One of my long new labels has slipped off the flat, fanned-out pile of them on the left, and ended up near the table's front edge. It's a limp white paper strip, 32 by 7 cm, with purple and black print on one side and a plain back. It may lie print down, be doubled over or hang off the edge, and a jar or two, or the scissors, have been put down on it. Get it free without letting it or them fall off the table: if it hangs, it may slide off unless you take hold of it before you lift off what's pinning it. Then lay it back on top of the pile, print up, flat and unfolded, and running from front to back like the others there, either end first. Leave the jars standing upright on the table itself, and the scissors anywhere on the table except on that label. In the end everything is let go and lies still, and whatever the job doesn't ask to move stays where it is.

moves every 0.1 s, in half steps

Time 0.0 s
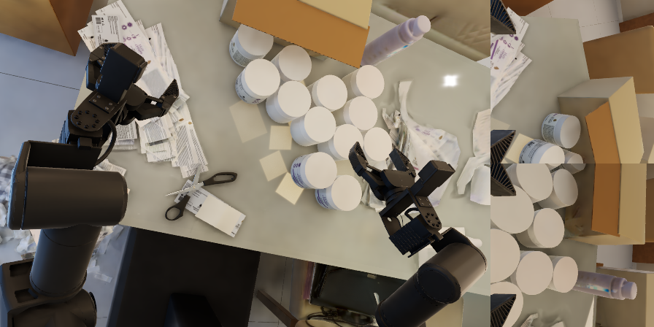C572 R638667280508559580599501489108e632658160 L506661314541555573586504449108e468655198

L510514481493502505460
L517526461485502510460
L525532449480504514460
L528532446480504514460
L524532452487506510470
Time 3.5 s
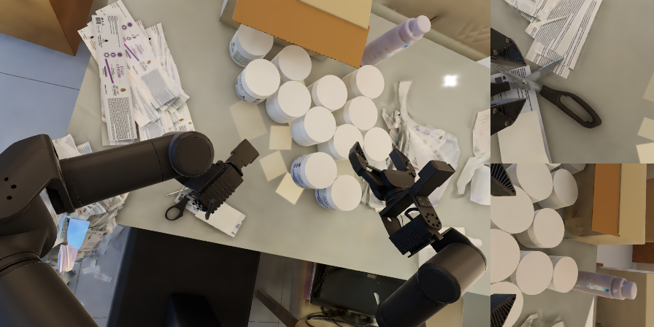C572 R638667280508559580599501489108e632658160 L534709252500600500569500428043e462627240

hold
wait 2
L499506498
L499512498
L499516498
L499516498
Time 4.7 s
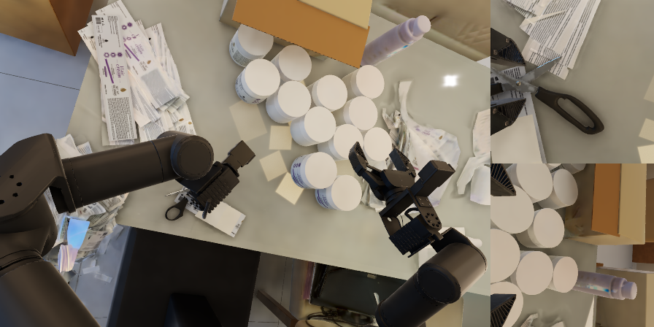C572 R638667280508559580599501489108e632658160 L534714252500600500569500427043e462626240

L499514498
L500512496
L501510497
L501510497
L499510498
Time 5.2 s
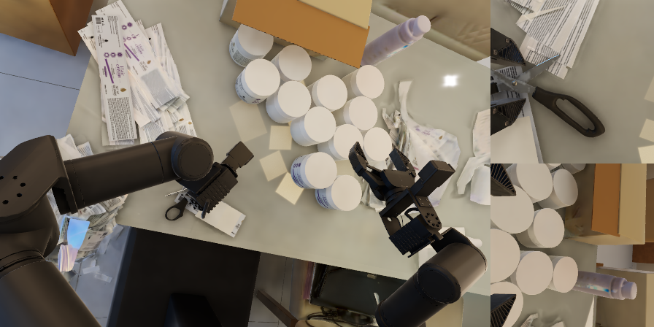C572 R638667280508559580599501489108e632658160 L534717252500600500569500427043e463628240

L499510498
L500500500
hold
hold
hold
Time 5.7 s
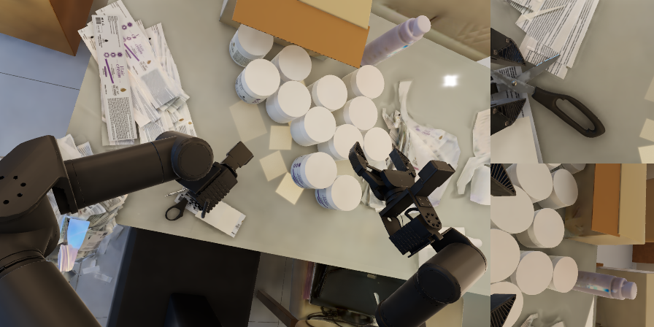C572 R638667280508559580599501489108e632658160 L534717252500600500569500427043e463628240

L500500500
L500496500
L500496500500500500460
L500498500502500499460
L502500499500500500468
L499502498500500500476
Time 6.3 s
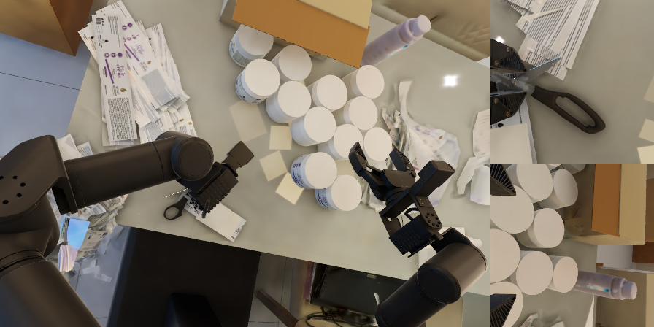C572 R638667280508559580599501489108e632658160 L534717252500600500569501428026e463627240

L499500498500500500476
L499500498500500500476
L499468498
L497436499
L501452508
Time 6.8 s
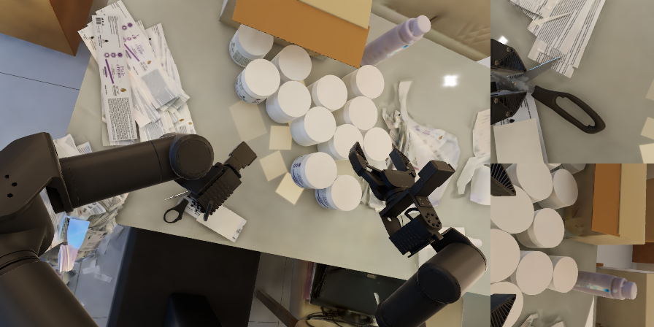C572 R638667280508559580599501489108e632658160 L534710251499600500569500427026e462625240

L502484510
L501498504
hold
hold
hold
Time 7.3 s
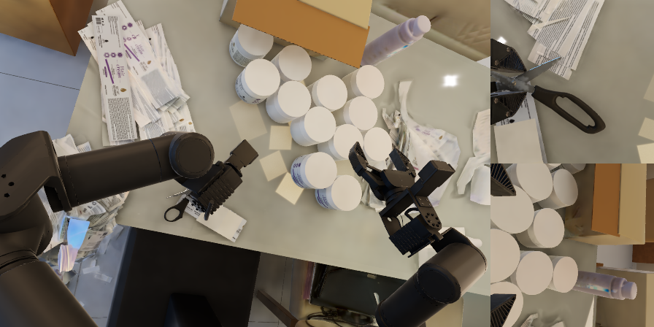C572 R638667280508559580599501489108e632658160 L534709251500600500569500428026e461625241

hold
hold
hold
hold
hold
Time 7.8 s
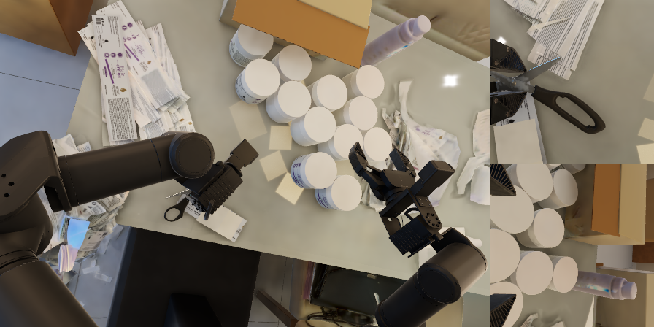C572 R638667280508559580599501489108e632658160 L534709251500600500569500428026e461624241

hold
hold
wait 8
L517500510
L537500522
L555502530
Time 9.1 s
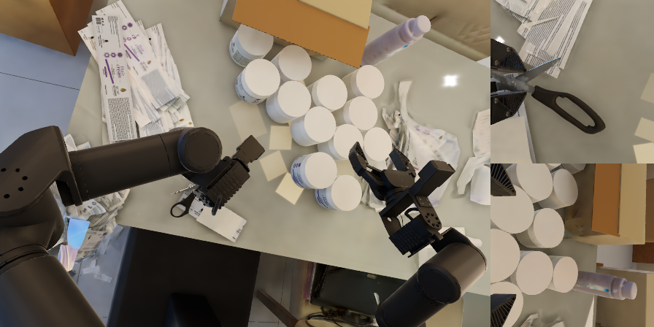C572 R638667280508559580599501489108e632658160 L539709255500600501569501428026e466625243

L560502532
L552502529e553486535
L552502529e555480536
L555502536
L550500530
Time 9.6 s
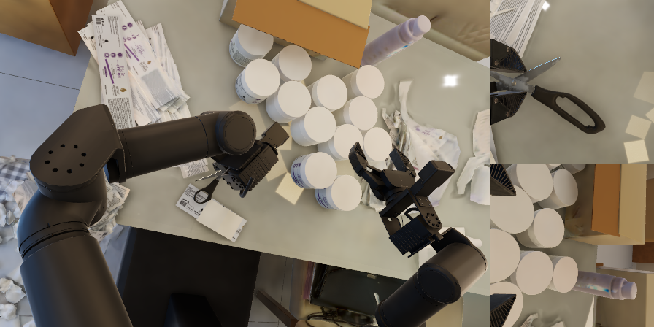C572 R638667280508559580599501489108e632658160 L553709263500600501569501428026e481624251

L550502528
L556504532
L552502529
L542506524
L534512521
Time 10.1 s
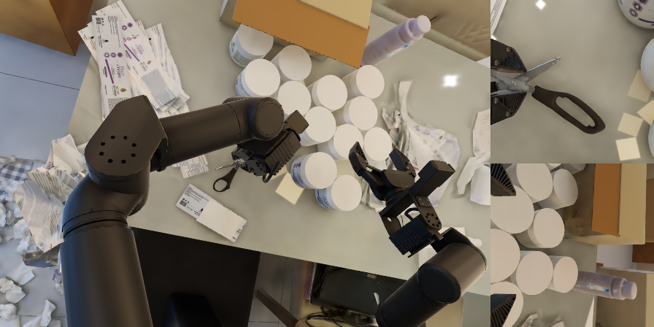C572 R638667280508559580599501489108e632658160 L565710269500600501569500428026e494623254

L530512516
L523510515
L513514506
L503516501
L499518498
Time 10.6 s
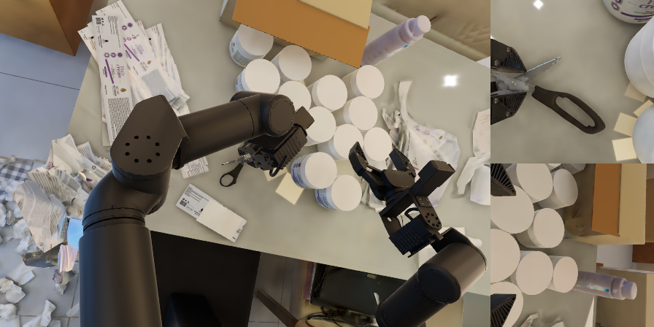C572 R638667280508559580599501489108e632658160 L570713273500600501569501428026e502623254

L500518496
L500518496
L498516494
L498514494
L500510494498502501516
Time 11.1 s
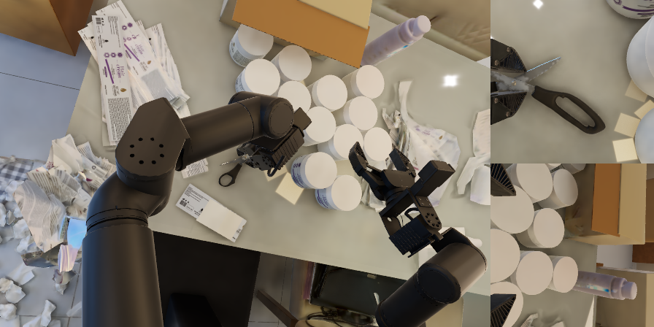C572 R638667280508559580599501489108e632658160 L570716273500600501569501428026e503623254

L500506496498502501516
L499504496500500500514
L497502497500500500506
L497502497e500494504
L497504499
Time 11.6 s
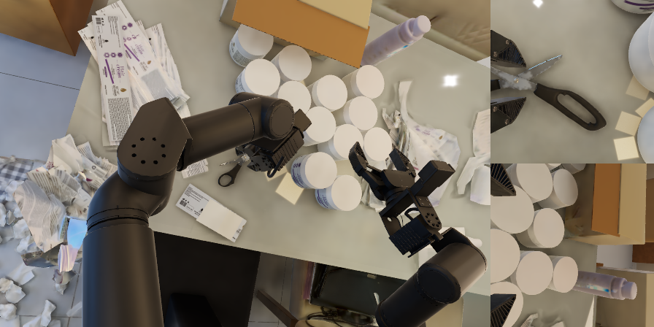C572 R638667280508559580599501489108e632658160 L570716272500600500569500427040e503623254

hold
hold
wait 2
L497472499
L497444497
L473438485502494499500
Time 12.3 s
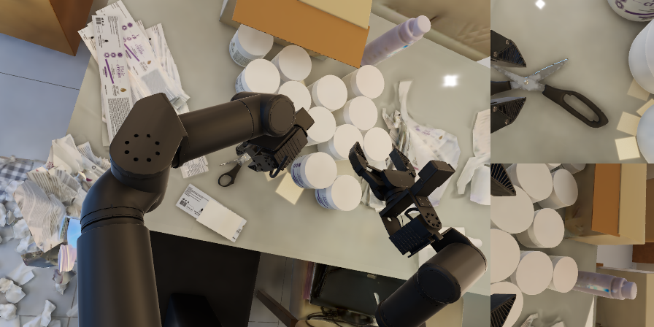C572 R638667280508559580599501489108e632658160 L568710271500600500570501428040e499621255

L446444467502488499500
L432474458499488498500
L438494458499490498500
L437502456498490501500e423490485
L464502469497494499500e455480496
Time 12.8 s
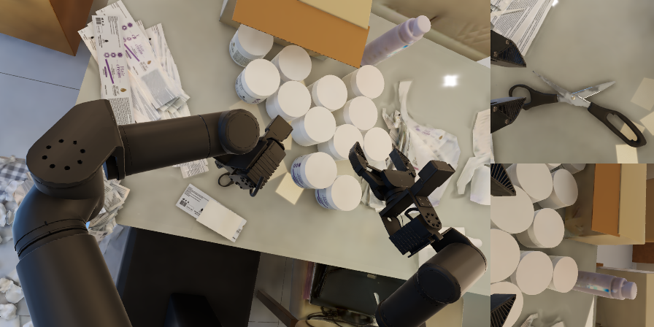C572 R638667280508559580599501489108e632658160 L553705262500600500577500436040e478621252

L462502474500494500500
L449502469500490500500
L436508459500488500500
L461504472500494500500
L466508473498496501500e464486486
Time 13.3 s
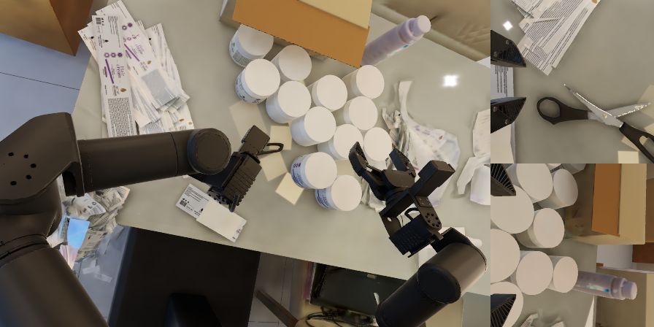C572 R638667280508559580599501489108e632658160 L542706255500600500581500442040e465619247

L459512471e459484484
L452516472500498500500
L464512473499496498500
L475508480
L481508484
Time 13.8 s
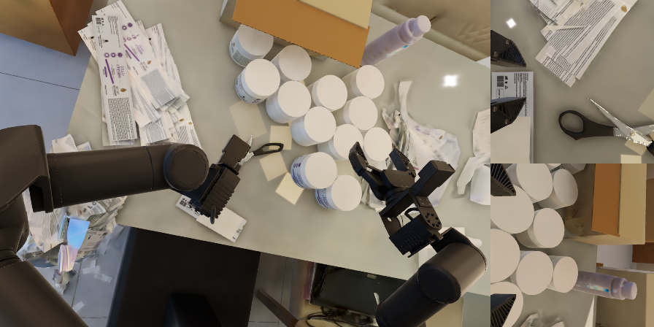C572 R638667280508559580599501489108e632658160 L533708250501600500583500444040e457617242

L484510487
L484510487
L487508488
L489508489
L489508489
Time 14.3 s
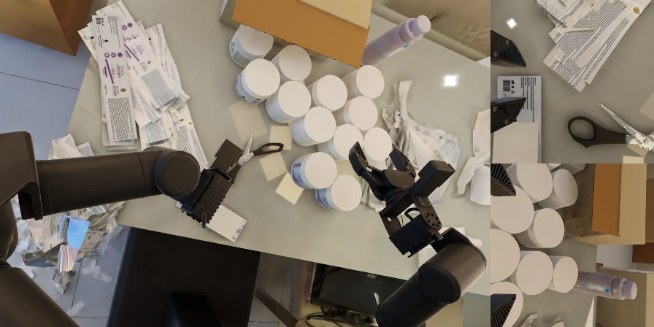C572 R638667280508559580599501489108e632658160 L530710248501600500583500444040e454617240

L489506489e494492500
L490506491e494490500
L492502497
hold
hold
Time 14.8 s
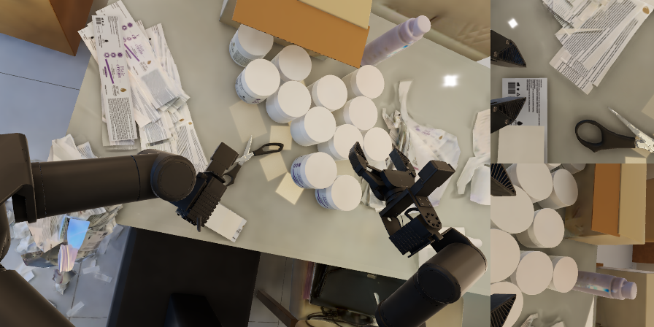C572 R638667280508559580599501489108e632658160 L528711246501600500583499444040e453616240

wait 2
L500506500
L500512500
L499516498
L500512496
L500512496
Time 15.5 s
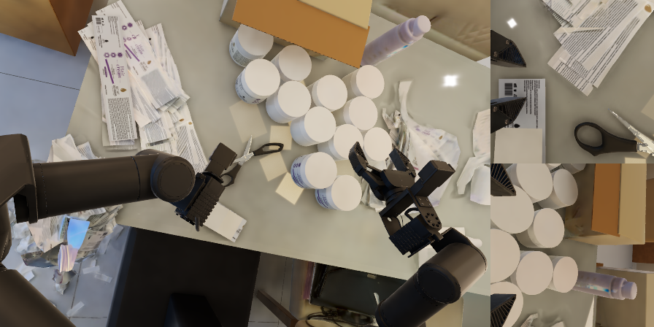C572 R638667280508559580599501489108e632658160 L528714246501600500583500444040e453616240

L500514496
L500516496
L500512496
L501508497
L501510497
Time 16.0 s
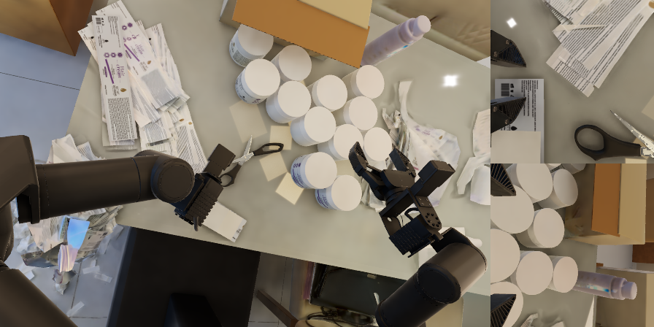C572 R638667280508559580599501489108e632658160 L528716246501600500583500444040e454617239

L501510497
L501510497
L501510497
L501512497
L500500500
